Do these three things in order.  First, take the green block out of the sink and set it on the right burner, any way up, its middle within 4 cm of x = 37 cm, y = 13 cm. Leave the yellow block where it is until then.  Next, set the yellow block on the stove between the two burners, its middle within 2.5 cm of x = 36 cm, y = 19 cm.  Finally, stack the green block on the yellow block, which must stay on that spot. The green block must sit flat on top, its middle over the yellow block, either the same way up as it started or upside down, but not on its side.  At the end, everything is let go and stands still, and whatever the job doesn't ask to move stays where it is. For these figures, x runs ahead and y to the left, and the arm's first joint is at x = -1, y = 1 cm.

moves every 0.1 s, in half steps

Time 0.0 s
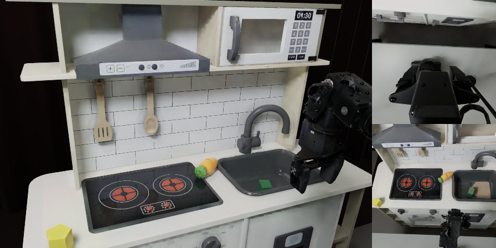C522 R553568358499599512411505455052

R500510524500504500500
R499516549499510502500
R501522563496516502500
R502528568493516503500
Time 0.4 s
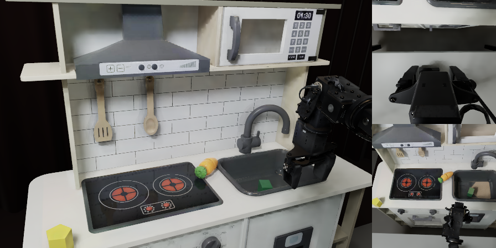C522 R553572366500599512408505461052

R503526561493514503500
R501522563494514501500
R499522569496514502500
R500522562496514502500
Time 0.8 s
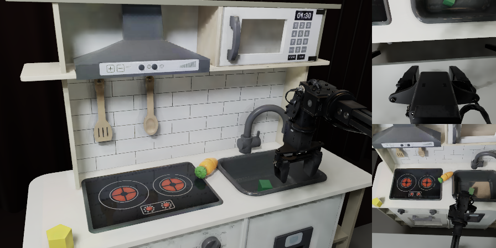C522 R553577378501600509406504466052

R503522561496516502500
R502524568496516502500
R502520556496512502500
R502522556495514504500
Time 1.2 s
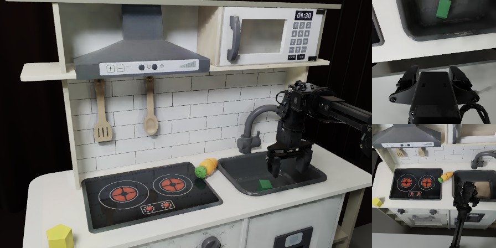C522 R553581389502600506404503473052

R502524566498516503500
R502518546498512503500
R501518543496510502500
R501518557499514502500
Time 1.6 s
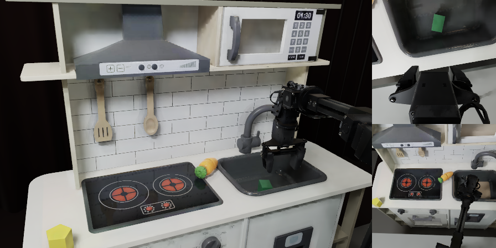C522 R553584399502600505402503479052

R501524563498514503500
R503528557496514502500
R504526552498514503500
R502526548498512503500
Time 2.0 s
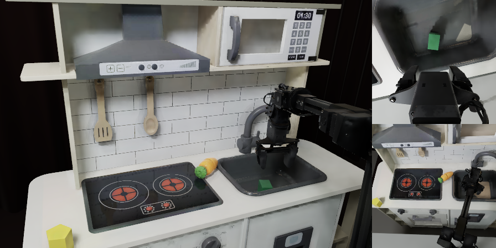C522 R553589409502600503401502486052

R500518530498508503500
R502516524499508502500
R501514526500510503500
R502514524500508503500
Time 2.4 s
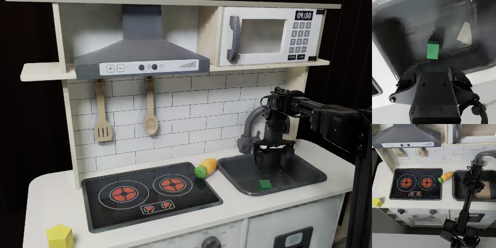C522 R553591413502600502401502489052

R503516517500506503500
R502514514500506503500
R502512514500506503500
R502510511500506503500
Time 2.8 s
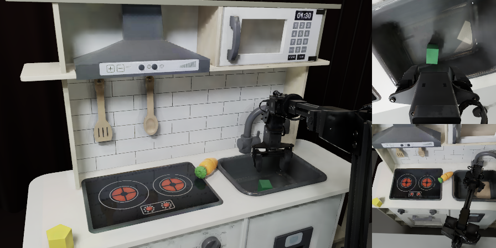C522 R553595415502600501400502490052

R501510508502506504500
R501512508503504502500
R502512504
R503508502
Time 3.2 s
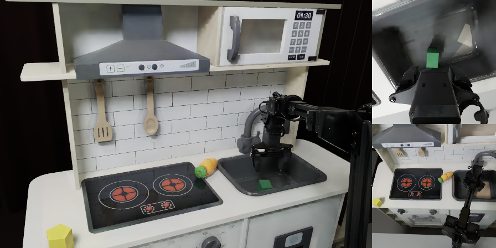C522 R553595417501600504400501491052

R502504504
R503502502
R503502502
R502504504
R503502502
R503504502
R502502504
R503502502
R503504502
R502502504
R503502502
R503502502
R500528503
R499550502
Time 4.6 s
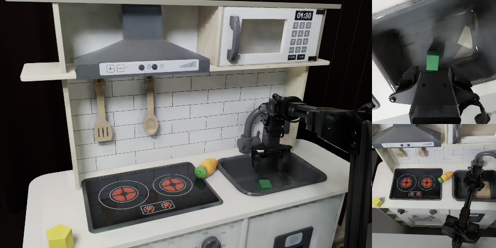C522 R553598417501600506400501491052

R501544498496504502500
R498536499
R497534500
R498534499
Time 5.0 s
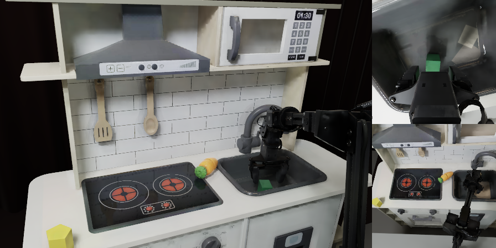C522 R553605417501600505400501491052

R498526499
R498522499
R498520499
R498522499
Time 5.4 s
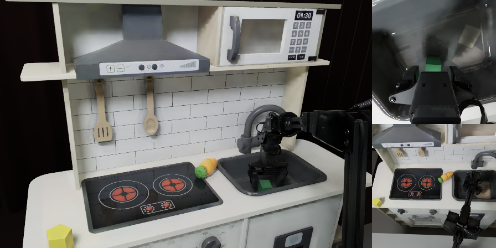C522 R553609417501600505400501491052

R498518499
R498516499
R497518500
R498518499
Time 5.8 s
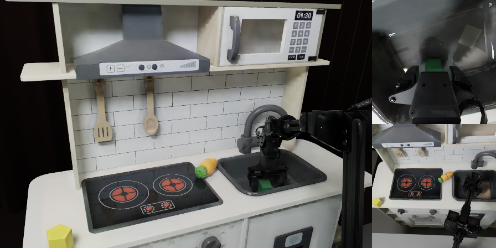C522 R553611417501600505400501491052

R498512499
R498508499
R497506500
R498506499
R498504499
R498504499
R498506499
R497504500
hold
R498504499
R498506499
R499504502
hold
R498504499
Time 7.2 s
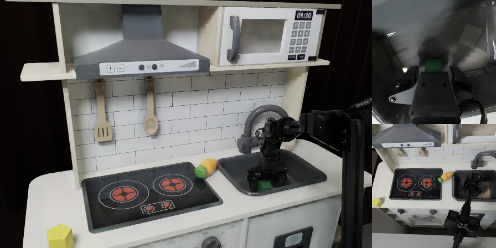C522 R553612417501600504400501491052

R498504499499504502460
R497504500499504502460
R497504500499504502462
R499504502499504502475
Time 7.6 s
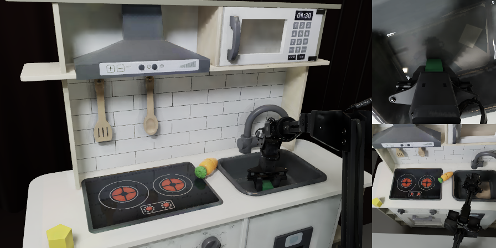C522 R553612417501600504400501491026

R500504500499504502475
R499504502500504503475
R498482499
R497460500
R494436501499496502490
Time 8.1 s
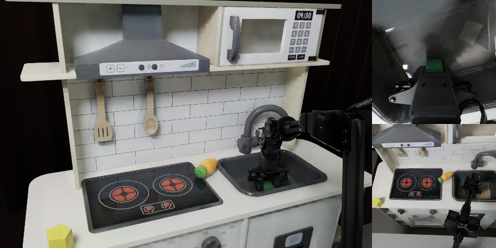C522 R553610415501600499400501491026

R489422502502490501490
R479420505508480503490
R474428501506468502490
R459438495503464502490
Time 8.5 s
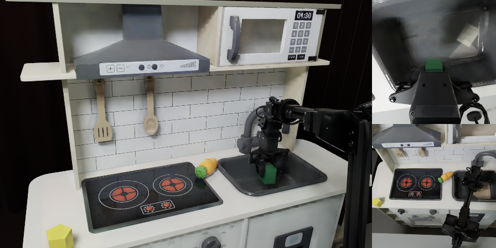C522 R551597415501600499403501477026

R446444493505464504490
R440456491505462504490
R434466489503462502490
R429474486503462502490
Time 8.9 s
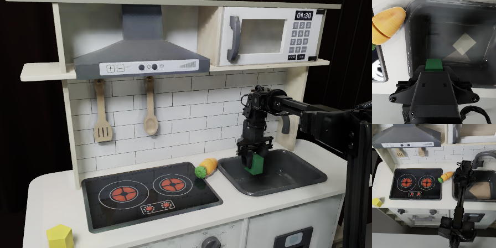C522 R541590413501600499412501452026

R426480483503460502490
R427484482502460504490
R427484482502462504490
R429484483502462501490
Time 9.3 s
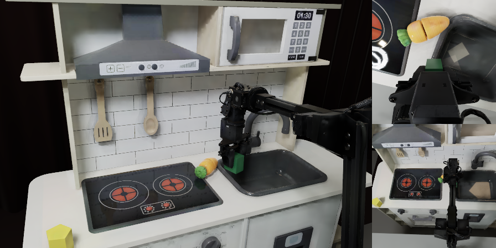C522 R529588410501600500428501431026

R426486483500462503490
R424490482500460503490
R427492482500460503490
R427496482499462502490
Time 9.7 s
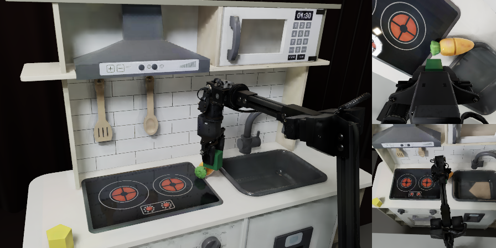C522 R518585407499600502447501415026

R425498480499462502490
R428506480499462502490
R432510481499464502490
R443518483499468502490
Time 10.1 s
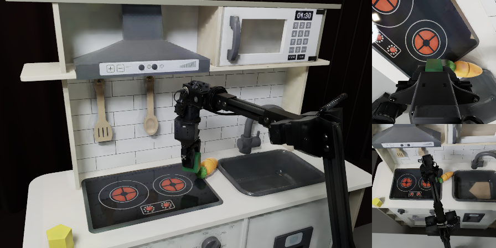C522 R507586404499600502470501405026

R452524485499470502490
R468516489499482502490
R476518495499490502490
R481522499500492503490
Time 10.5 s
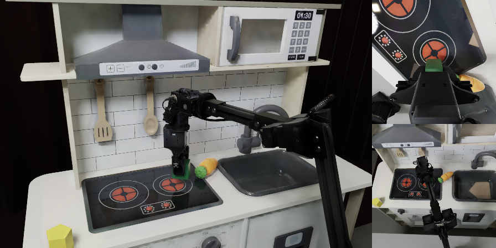C522 R501589403500600501484500401026

R484520498
R487518493
R492520494
R494520495
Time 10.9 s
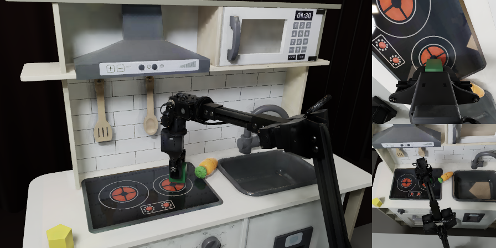C522 R499592403498600503486502401026

R494516495
R494516495
R494518495
R494516495
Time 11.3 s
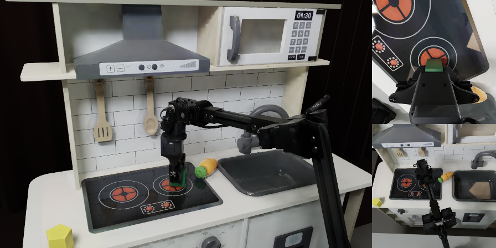C522 R499595403498600503486502401026

R495510496
R494506495
R492504497
R492504497
R494502495
R494502498
R494502498
R494502495
R494502495
R494502498
R494504495
R494504495
R492502497
R492502497499498502526
R494502495499498502526
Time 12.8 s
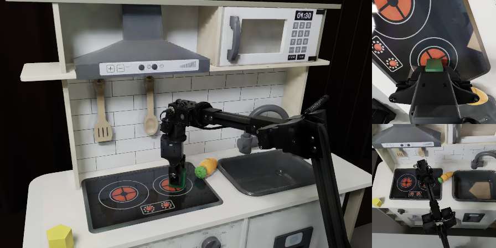C522 R499596403498600502486502401030

R494502495499500502521
R492504497
R494502495
R494502495
R494502498
R492476497
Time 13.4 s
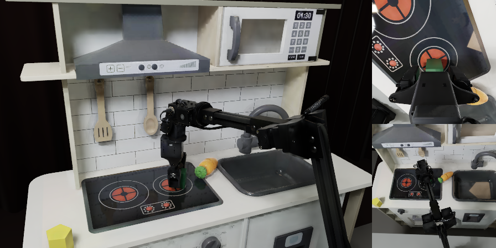C522 R499596403498600502486502401051

R494452495
R473442476499494504500
R453438456500490507500
R439462441500486510500
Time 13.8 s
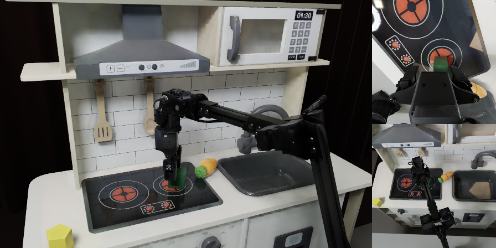C522 R495588398499600499491499400051

R434480437502486511500
R443492442500490507500
R445496443499490509500
R443496439499488509500
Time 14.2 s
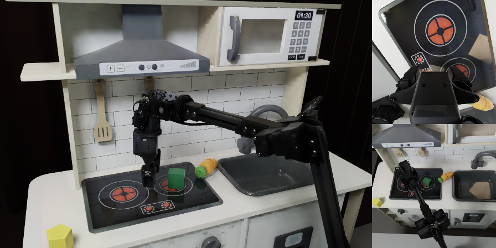C522 R485587388495600499498499400051

R452496448500490507500
R450498446500490507500
R445500443499490509500
R457502454498490506500
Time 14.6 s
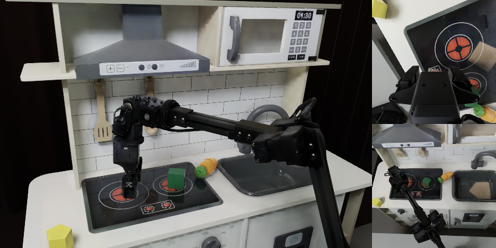C522 R477587379492600499505499400051

R455498453500490507500
R447498447499492509500
R461502462498494506500
R462504460499492504500
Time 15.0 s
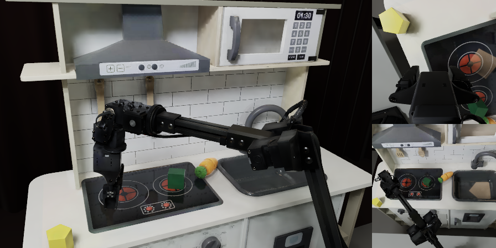C522 R470586371488599499510500401051

R456502455498492506500
R450502449498490506500
R449506444498490506500
R455506450498492506500
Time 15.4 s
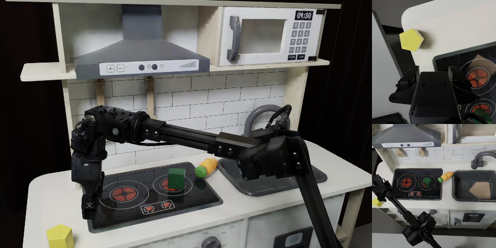C522 R462587364486599499516501401051

R460504456498492506500
R474502471498496503500
R476502475498496503500
R476502475498496503500
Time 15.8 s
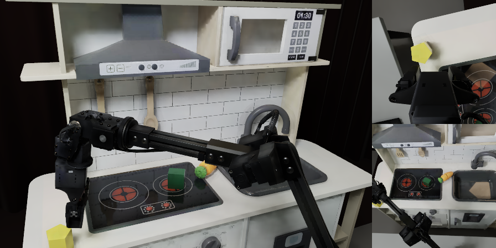C522 R458587360483599499519502402051

R479502475
R482502477496498502500
R484502478496498502500
R485502479
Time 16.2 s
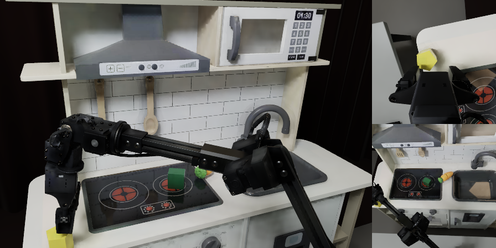C522 R455587357482598498521502402051

R487502483498498503500
R487504483
R486504482497498500500
R486504485
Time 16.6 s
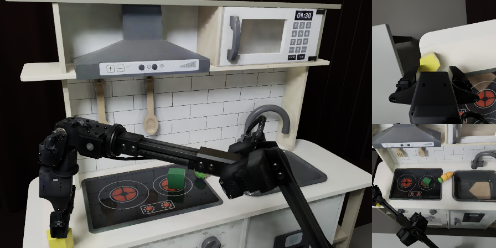C522 R453588355482598498522502403051

R491504489
R496500492
R497498493
R496498492
R496500492
R496500492
R496498492
R497500493
R496500492
R496500492
R496498492
R496498492
R496498492
R497514493
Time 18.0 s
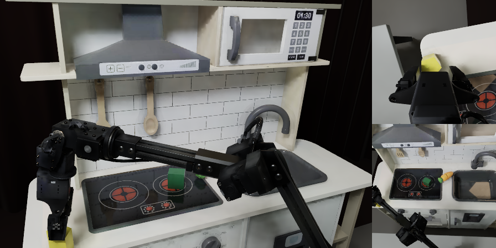C522 R452589354481598498522502403051

R497526493
R497522493
R500522493
R499518494
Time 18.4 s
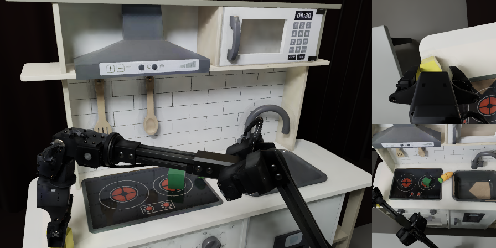C522 R452593354481598498522502402051

R499518494
R499514494
R499512494
R499516494
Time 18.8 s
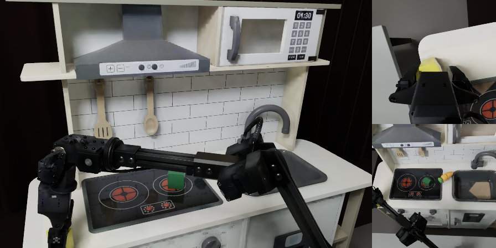C522 R452595354481598498522502402051

R499516494
R499508494
R499502494
R499504494
R499504494
R499502494
R499502494
R499502494
R499502494
R499502494
R499502494
R499502494
R499502494
R499502494
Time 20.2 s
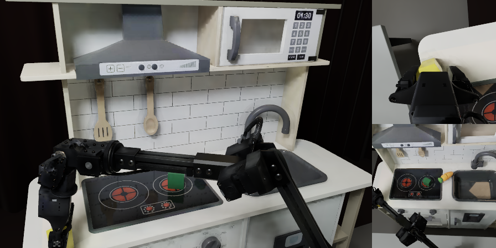C522 R452596354481598498522502402051

R499502494499498502460
R499502494499498502460
R498502496499500502462
R501502496497500500463
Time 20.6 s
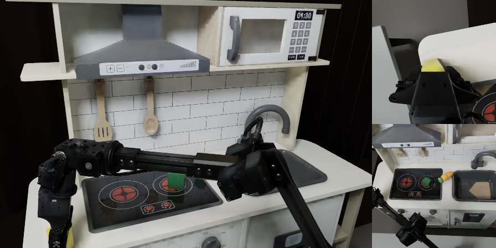C522 R452597354480598497522502402038

R501502496497500500463
R507488507
R516472519
R531476540
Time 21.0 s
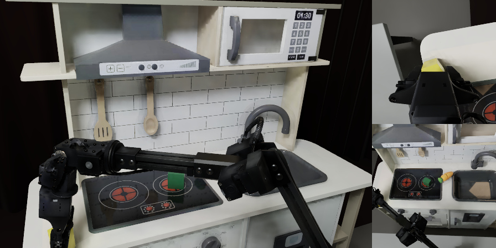C522 R453596354482598496524501403038

R539478555
R541480562
R542486568500506503490
R543492566
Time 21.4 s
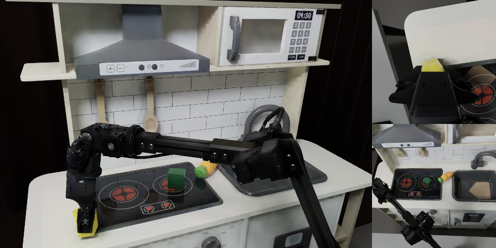C522 R461594364483598496525500403038

R537490554
R539492558499506502490
R543494563
R532494551
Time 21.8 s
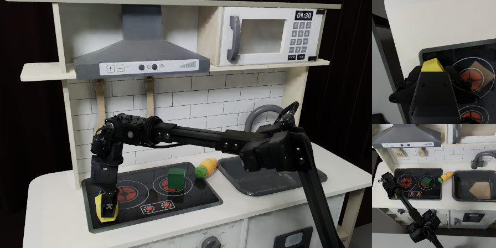C522 R467593373483598496525500403038

R536494553500506503490
R542496558
R544494562
R545494565500506503490
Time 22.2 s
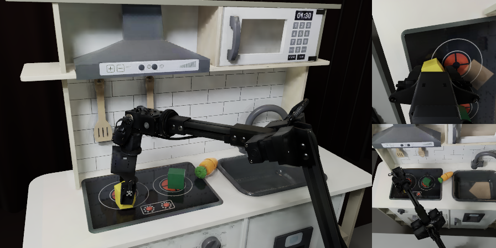C522 R475593384482598496525501403038

R541496557499506502490
R536500549
R525498530
R520500527
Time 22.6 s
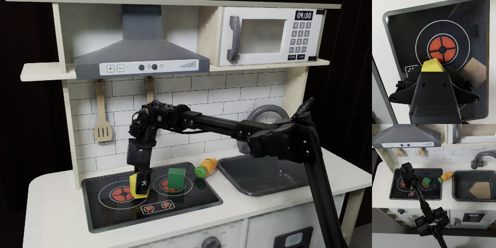C522 R480593392482598497523501403038

R520504527
R520504524
R516506522
R514508518
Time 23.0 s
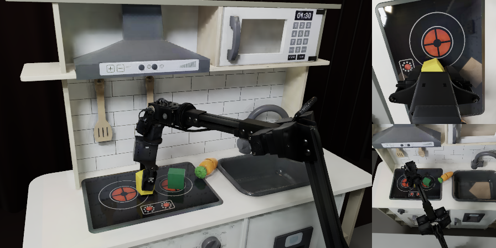C522 R483593395482598497524501403038

R513508517
R511508515
R509510511
R507514507
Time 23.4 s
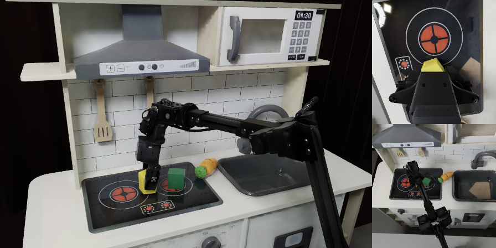C522 R484594396481598497523502403038

R505516506
R505510506
R505506506
R505504506
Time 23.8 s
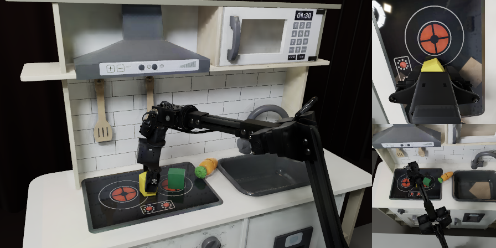C522 R484595396481598497524502403038

R504504505
R504504505
R505504506
R504504505
R504504505
R504504505
R504504505
R504504505
R504504505
R505502504
R505502504
R502502504
R502502504
R502502504
R502502504
R502502504
R504502505
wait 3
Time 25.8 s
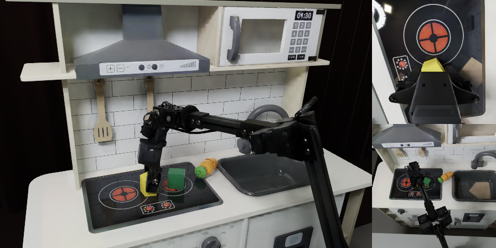C522 R485596397481598497523501403038

hold
R502500501500500500515
R502500501500500500515
R500500500500500500512
hold
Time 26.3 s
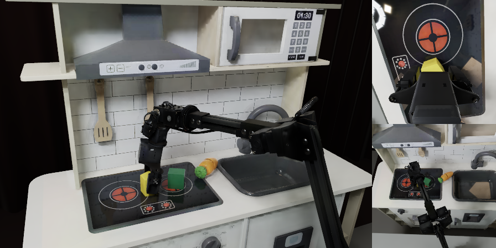C522 R485596397481598497523501403050

hold
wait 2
R498476499
R500454500
R514450505501510496500
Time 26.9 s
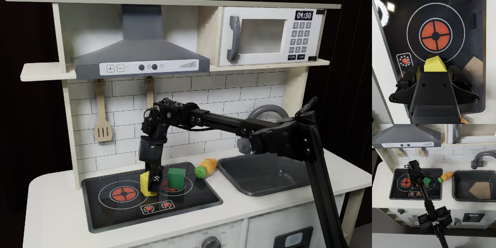C522 R485594396483598494524499403050

R521446512503520492500
R534464517503524490500
R538480523504524491500
R528486516503516492500
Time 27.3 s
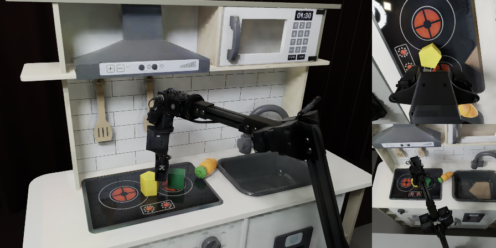C522 R491589399490599496509497400050

R526490512503512492500
R526494512503514492500
R525494510502514494500
R523492509502512494500
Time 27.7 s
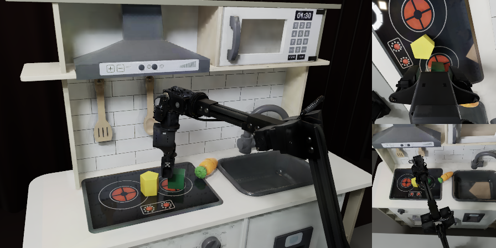C522 R495588401493600498501498400050

R520492507502510494500
R517492507502510497500
R515494506502508497500
R515496506502508497500
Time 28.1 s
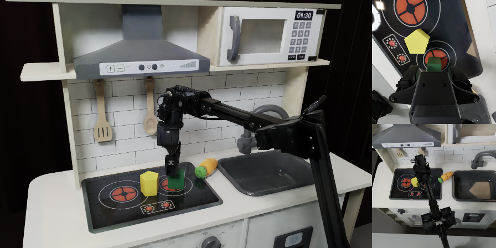C522 R497588403495600499496499400050

R516500505501508496500
R513500502501506496500
R509496501
R506496499
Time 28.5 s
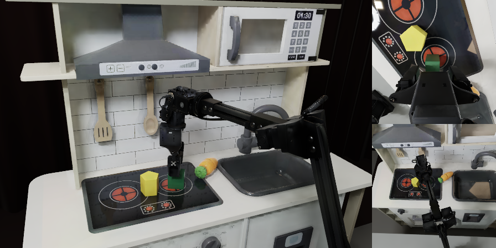C522 R498589403497600499494499400050

R503496500
R503494500
R504494501
R503494500
R503494500
R503494500
R503494500
R503496500
hold
